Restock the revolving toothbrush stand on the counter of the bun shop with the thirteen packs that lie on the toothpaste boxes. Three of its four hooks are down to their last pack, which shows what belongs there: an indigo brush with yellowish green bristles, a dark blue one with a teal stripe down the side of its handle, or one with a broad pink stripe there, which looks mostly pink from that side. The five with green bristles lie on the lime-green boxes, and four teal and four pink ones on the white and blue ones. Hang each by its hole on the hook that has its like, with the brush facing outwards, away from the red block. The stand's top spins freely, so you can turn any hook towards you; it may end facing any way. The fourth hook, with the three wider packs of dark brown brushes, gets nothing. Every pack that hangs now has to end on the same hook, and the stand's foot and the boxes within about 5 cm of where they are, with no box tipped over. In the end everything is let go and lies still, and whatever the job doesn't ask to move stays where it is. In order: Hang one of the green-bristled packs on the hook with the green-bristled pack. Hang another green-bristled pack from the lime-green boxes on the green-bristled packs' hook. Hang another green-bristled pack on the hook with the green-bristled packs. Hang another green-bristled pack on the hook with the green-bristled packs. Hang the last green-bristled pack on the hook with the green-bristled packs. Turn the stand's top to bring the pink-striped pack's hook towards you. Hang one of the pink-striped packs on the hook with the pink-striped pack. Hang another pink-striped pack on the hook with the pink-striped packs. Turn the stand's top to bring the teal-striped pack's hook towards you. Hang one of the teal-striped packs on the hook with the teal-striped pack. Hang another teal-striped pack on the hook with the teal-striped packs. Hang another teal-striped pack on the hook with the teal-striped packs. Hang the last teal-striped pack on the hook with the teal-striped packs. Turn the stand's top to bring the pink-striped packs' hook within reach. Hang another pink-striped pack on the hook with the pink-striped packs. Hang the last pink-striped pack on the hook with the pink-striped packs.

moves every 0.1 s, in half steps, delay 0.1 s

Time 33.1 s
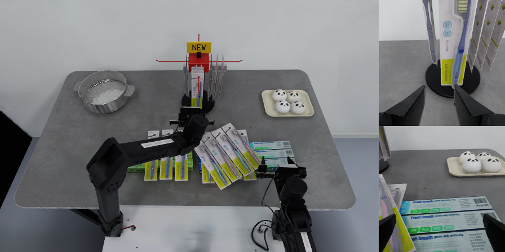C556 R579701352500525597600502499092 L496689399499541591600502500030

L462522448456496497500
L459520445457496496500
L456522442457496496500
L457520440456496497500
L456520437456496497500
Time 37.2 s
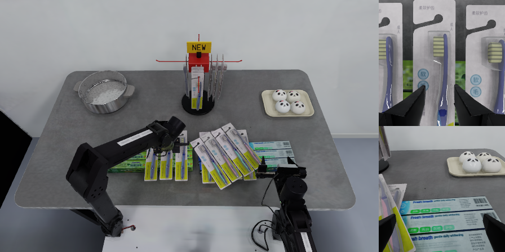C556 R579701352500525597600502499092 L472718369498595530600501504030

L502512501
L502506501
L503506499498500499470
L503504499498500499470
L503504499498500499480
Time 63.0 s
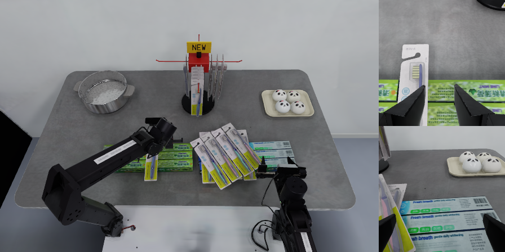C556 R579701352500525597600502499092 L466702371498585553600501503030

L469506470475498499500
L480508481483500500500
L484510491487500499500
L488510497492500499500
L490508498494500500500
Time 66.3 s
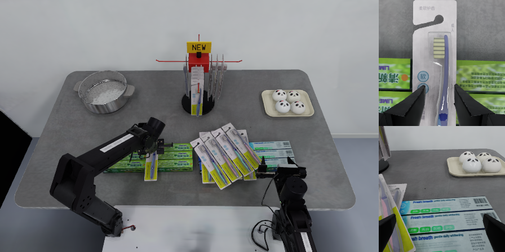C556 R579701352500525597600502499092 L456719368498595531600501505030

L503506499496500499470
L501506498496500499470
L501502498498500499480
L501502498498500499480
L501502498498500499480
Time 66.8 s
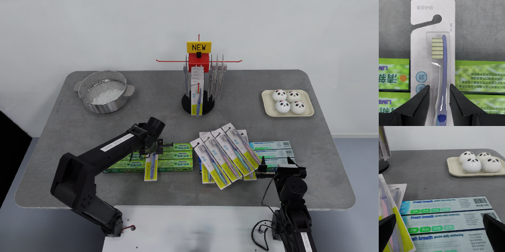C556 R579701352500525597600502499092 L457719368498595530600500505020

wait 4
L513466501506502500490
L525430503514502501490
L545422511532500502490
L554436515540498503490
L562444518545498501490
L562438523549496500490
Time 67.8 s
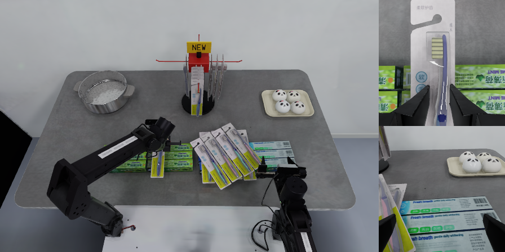C556 R579701352500525597600502499092 L467707369499589546600501501020

L564436523550496498490
L564436523550496498490
L564436523550496498490
L564434523550496498490
L565432521550496498490
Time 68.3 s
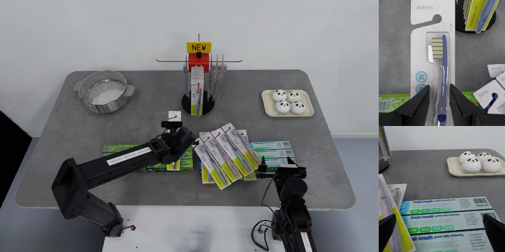C556 R579701352500525597600502499092 L485693373500564577600502499020

L565432520550496498490
L565432520550498498490
L565430520550498498490
L545446522538496498490
L525464523525496497490
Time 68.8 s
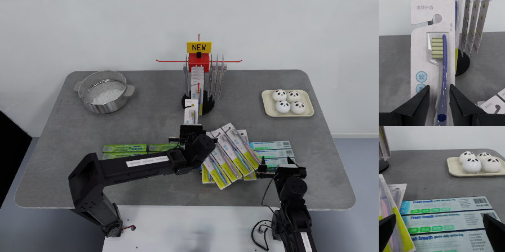C556 R579701352500525597600502499092 L500681377501537593600502498020

L510476523516496498490
L508482518512498498490
L507484516509498499490
L507484516509498499490
L507486516509498499490
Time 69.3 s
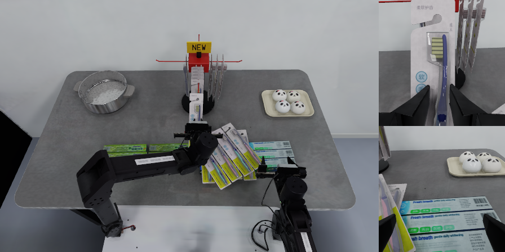C556 R579701352500525597600502499092 L504677381501527596600502498020

L506488513510498497490
L504488510508498497490
L500490506
L499494504
L497494501
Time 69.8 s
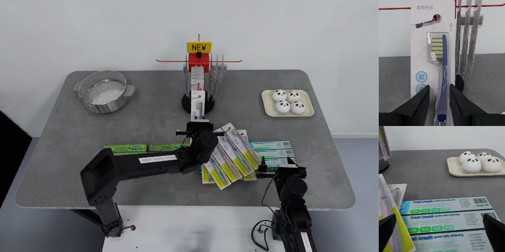C556 R579701352500525597600502499092 L505676384501524597600502498020

L497494501
L497494501
L497494501
L497496501
hold
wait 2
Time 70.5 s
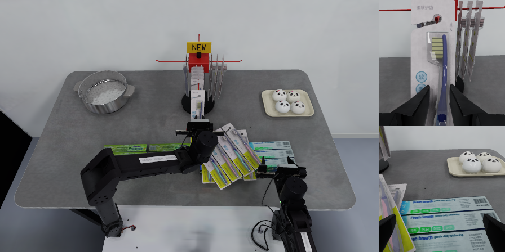C556 R579701352500525597600502499092 L505675384500523597600501499020

hold
L500502511
L497506523
L500508526
L503506525
L506508528
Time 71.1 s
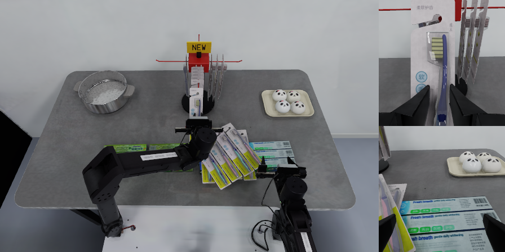C556 R579701352500525597600502499092 L504676388499522597600502501020

L506514535
L506512535
L506504533
L506504528513502501490
L505512526523502501490
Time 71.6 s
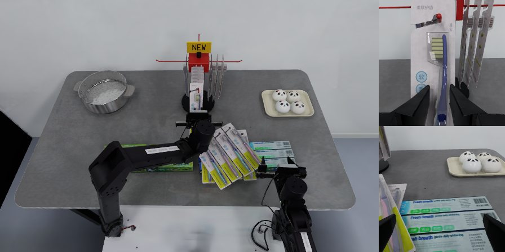C556 R579701352500525597600502499092 L504678396499521598600501501020

L505512526532502500490
L505506526535502499490
L504504523532504500490
L503502519527504502490
L503500514521502502490
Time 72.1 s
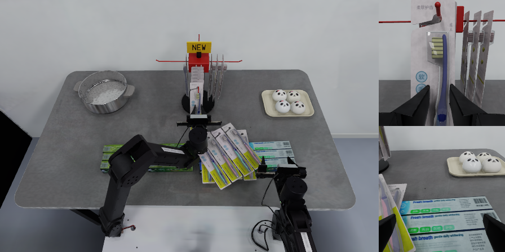C556 R579701352500525597600502499092 L504680402499498600600501501021

L505498509513502501490
L505498509513504501490
L506502511514504501490
L506506513516504502490
L506502511516504502490
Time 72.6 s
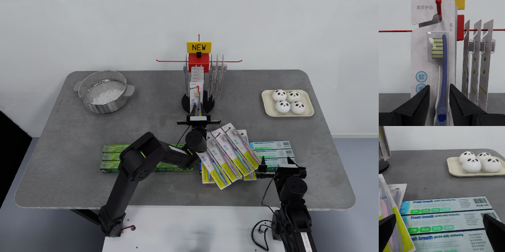C556 R579701352500525597600502499092 L504680405499486599600500501021

L504500506510504502490
L506500500506502502490
L507502499
L507506499
L507506499
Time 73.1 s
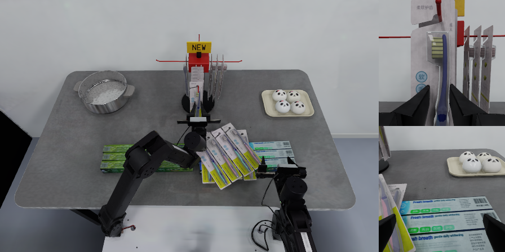C556 R579701352500525597600502499092 L504679406499479598600500501021

L507506499
L504506500
L504504500
hold
hold
hold
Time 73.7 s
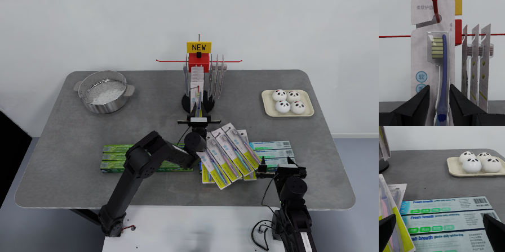C556 R579701352500525597600502499092 L504680406500479598600501500021

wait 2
R477484510500498500500 L500500500500502500514
R453468520502494501500 L500500500500500500510
R456458523506496500500 L500500500500500500507
R458454524508500501500 L490498477496500499500
R451454526506500502500 L481500451492500499500
R448452527506498502500 L477492439493500497500
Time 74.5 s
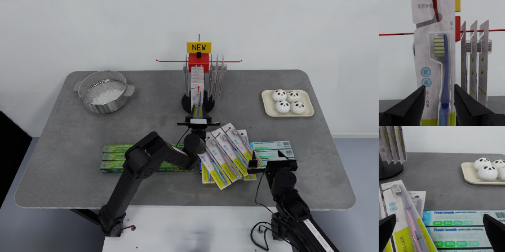C556 R567695356494525597600500506092 L504681403501481598600503499030

R451452526506498502500 L457490451487498495500
R449454525504498501500 L438494462480498496500
R448456527504496501500 L427494467476498495500
R470472516 L454500481484498498500
R468472515504498501500 L455502482486498497500
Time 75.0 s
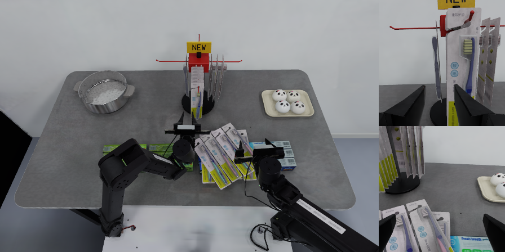C556 R554685362489523597599500511092 L492679392501495600600501499030

R457468522502498501500 L442502473486498499500
R445460525504496501500 L431494468484498496500
R467474517 L456496480490500498500
R468474515502498501500 L456500480490500498500
R458468520500496500500 L445500471487502499500
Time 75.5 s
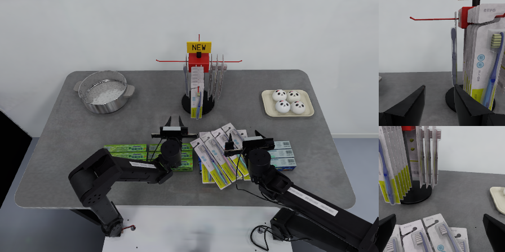C556 R544679366486521597599499515092 L480680386500505600600502500030

R445462525502494501500 L432494466486500497500
R466480515 L459498479491500496500
R466478515501498498500 L457502479492500499500
R455470521501496498500 L444500473490500498500
R445464525501494498500 L431492468488498497500
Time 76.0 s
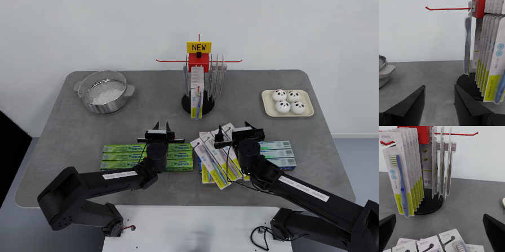C556 R534671371482520596598500519092 L468680380501514599600502499030

R466482515 L457498479492500499500
R464482514499496497500 L458502477492500499500
R453476520500496496500 L445500471490500498500
R443466525501494498500 L430494466490500498500
R466482515 L458500477492502499500
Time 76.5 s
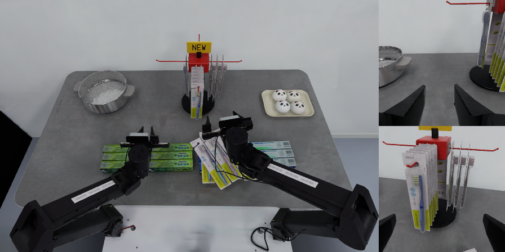C556 R522663376477519595597500523092 L454679373500521598600501500030

R464484514499496497500 L459504477492502499500
R451478519500494496500 L445498471492500499500
R441468524501492496500 L432494464490498498500
R462484515500494496500 L460500476492502499500
R485500505 L460500476492502499500
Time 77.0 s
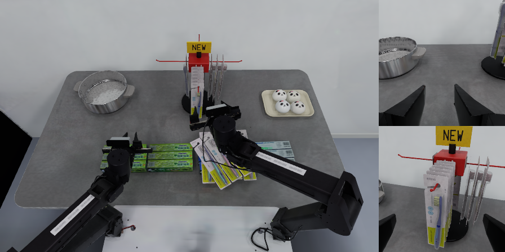C556 R512655381473518595596499527092 L441679367499528596600501500030

R497510501 L445494470494502500500
R497508501 L440490467494502500500
R497506501 L464496477494504500500
R497508501 L474498479496504500504
R497506501 L471492480498504499500
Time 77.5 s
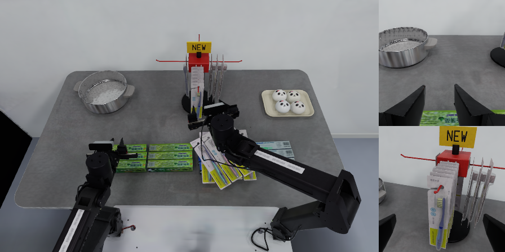C556 R511656381473518594596498528092 L429680361499535594600500501030

L472488483
L480490486500504500500
L486490488
L489488489
L490488492502502501500
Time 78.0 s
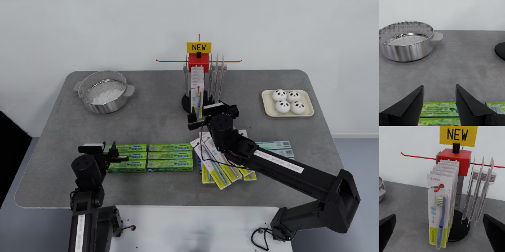C556 R511656381473519594596498528092 L423680358500538592600498501033

L488488491
L488490491
L490490492501502503500
L496488494
L499488497
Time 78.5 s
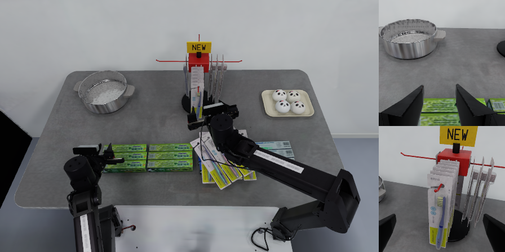C556 R511656381473519594596498528092 L420680356500540592600498501033

L501490498
L500490500
L500490500
L500488500506502502500
L500490500
L502492501
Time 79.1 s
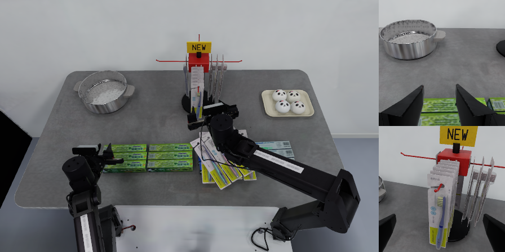C556 R511656381473519594596498528092 L420679356501539592600499500033

L500496500
hold
hold
hold
hold
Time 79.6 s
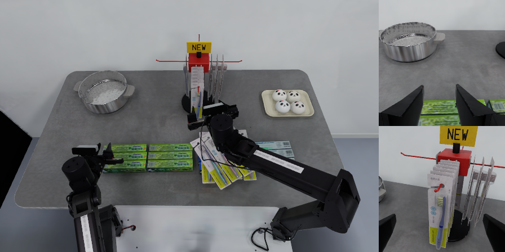C556 R511656381473519594596498528092 L420679356501538592600499499033

R488506525499500502470
R477512553501500503470
R483510543502500501483
R488504540502500501475
R487498544503500503477
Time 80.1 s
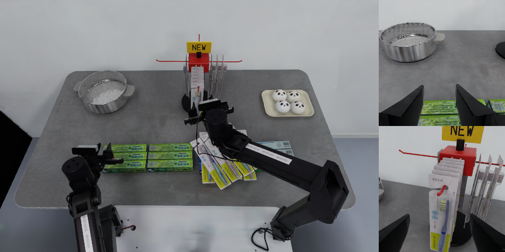C556 R507659388472520594596497529058 L420678356501538593600499499033

R488506547501500503488
R492506531
R494502526502500501489
R494500526502502501489
R495502524502502501494
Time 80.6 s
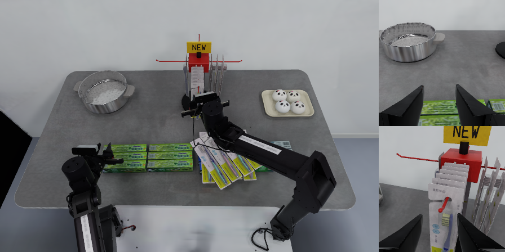C556 R504660396472519594596498529033 L420678356501538593600499499033

R498502521
R499502519
R497502518
R498502516
R500502517
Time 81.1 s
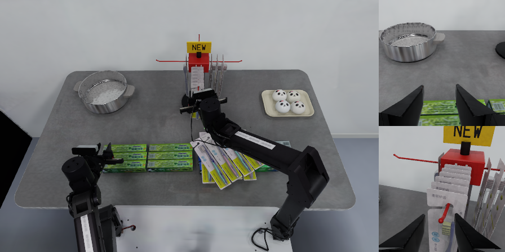C556 R503661401473519594596498528030 L420678356501538593600499499033

R499500513
R501500507
hold
hold
hold
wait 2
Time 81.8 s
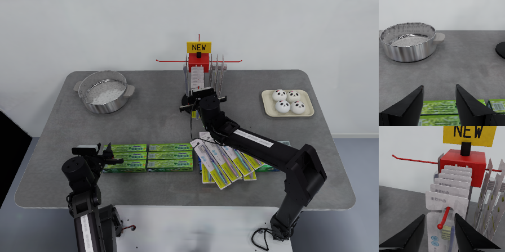C556 R503661402473518594596498528030 L420678356501538593600499499033

hold
hold
R513502501498496499492
R523502501498492499492
R549498502496486499493
R564494506498482499500
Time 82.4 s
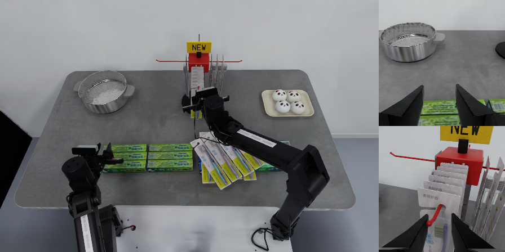C556 R506662403469520593595498532023 L420678356501538593600499499033

R570496513498478499500
R567498516498478499500
R561498520498476499500
R558498523500476500500
R555498530502476501500
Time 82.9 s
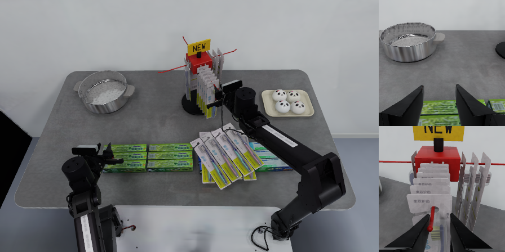C556 R524662408456521587589499545021 L420678356501538593600499499033

R550496537502476501500
R546496542504476501500
R541498542504476501500
R531498540504478501500
R524496537504480501500
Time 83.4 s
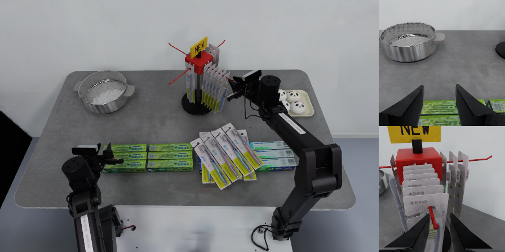C556 R537661418442519579580500559021 L420678356501538593600499499033

R517496533504482501505
R515500532501484503505
R512502529501486503500
R510502528499488502500
R509500527499488502500
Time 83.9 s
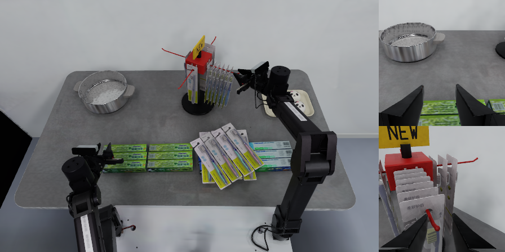C556 R542661427432516572573499569025 L420678356501538593600499499033

R509502527499488502500
R507504525499488502500
R506506524500490500500
R504504523500490500500
R502504522499490502500
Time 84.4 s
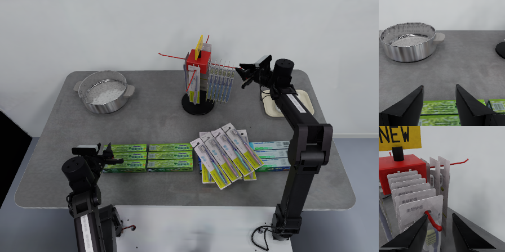C556 R545660434426514566567499574025 L420678356501538593600499499033

R503504520499490502505
R501506520499490502505
R501506520497492501500
R499506519497492501500
R500506517497490501500
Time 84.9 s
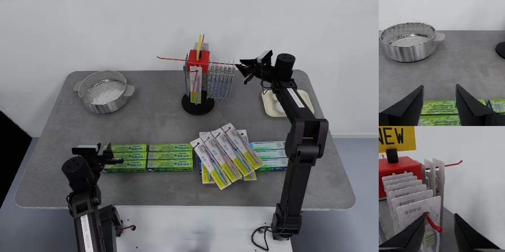C556 R545660440422512561561499579029 L420678356501538593600499499033

R499506514499490502500
R499506513497490501500
R500506511497490503500
R498508510497490503500
R498508510497490501500
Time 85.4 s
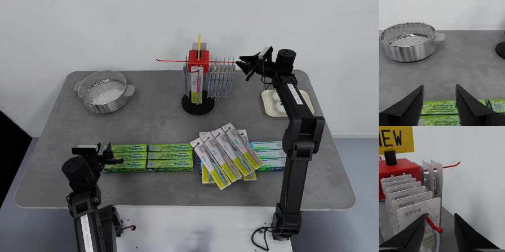C556 R545660443417510555555498583029 L420678356501538593600499499033

R498508510497490501500
R499508508497490501500
R498508506497494501500
R497510501
R498506499
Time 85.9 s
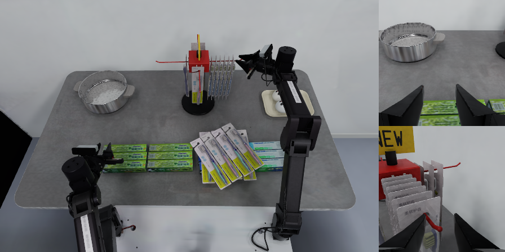C556 R545660446414509550550499586029 L420678356501538593600499499033

R498506499
R498506499
R498506499
R500506500
R500506500
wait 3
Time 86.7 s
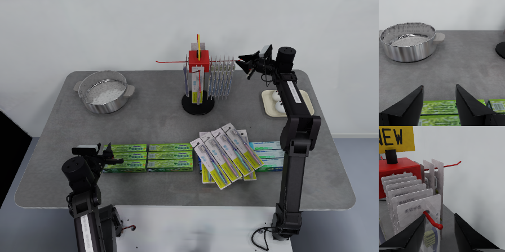C556 R545661445414510550550500587029 L420678356501538593600499499033

R526498484500500500508
R551494469500500500508
R567482462502502501505
R559482450502504494500
R542496439496504490500
R527504444492504488500
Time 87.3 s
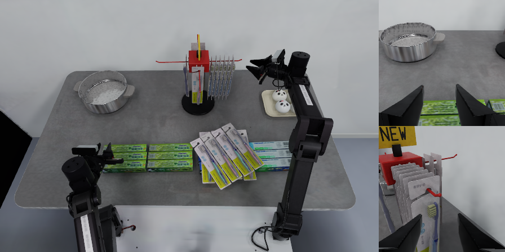C556 R557662437415513551552502585037 L420678356501538593600499499033

R511516444487508484500
R498530439481512477500
R493524448484510481500
R491526447484510481500
R493532441481512477500
